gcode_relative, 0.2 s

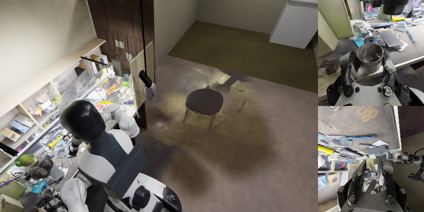R 329 74 105, 27 52 -81, -88 47 0, 29. L 272 329 54, 97 -24 -11, -24 -97 0, 59. Camera -526 269 1293, 33 -59 -74, -87 -49 0

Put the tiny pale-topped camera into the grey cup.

T1 G91 G1 X0.0 Y0.0 Z0.0 A0.0 B0.0 C0.0 S30.1
T2 G91 G1 X4.5 Y14.0 Z-10.2 A0.2 B0.0 C1.9 S48.3
